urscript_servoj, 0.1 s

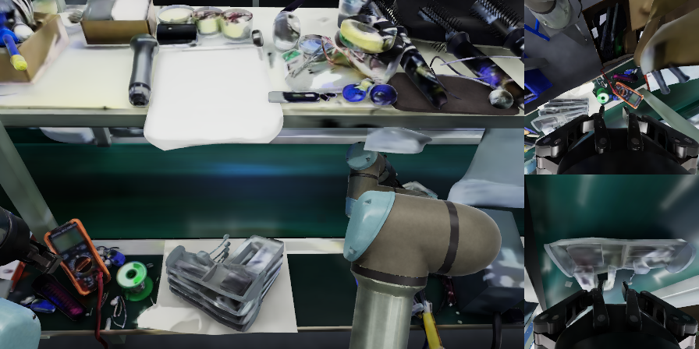R joints 78 -41 83 -163 -121 41, 797 -469 39, 34 -58 -74, 87 50 0, 41. L joints 73 -125 118 -103 -85 13, 360 358 350, 34 -1 -94, 45 88 16, 41. Camera -4 -4 952, 68 -3 -73, -2 -100 2
servoj([1.3673, -0.7108, 1.4467, -2.8481, -2.1068, 0.7135]) # right
rq_move(136) # right
servoj([1.2680, -2.1796, 2.0534, -1.7895, -1.4806, 0.2220]) # left
rq_move(134) # left

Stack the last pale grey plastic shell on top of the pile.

servoj([1.3669, -0.7063, 1.4426, -2.8471, -2.1070, 0.7126]) # right
rq_move(134) # right
servoj([1.2690, -2.1792, 2.0524, -1.7892, -1.4814, 0.2233]) # left
rq_move(135) # left
